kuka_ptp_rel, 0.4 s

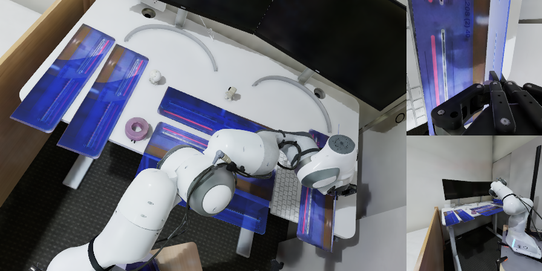R joints -32 53 -57 -81 29 140 121, 189 -805 101, -23 -51 -83, -32 -76 56, 4. Camera -10 -4 994, 42 -31 -85, -14 -95 28

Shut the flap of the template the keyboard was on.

PTP_REL {A1 -0.77, A2 0.60, A3 0.25, A4 1.88, A5 -0.18, A6 -0.99, A7 0.53}
GRIP(0.2)
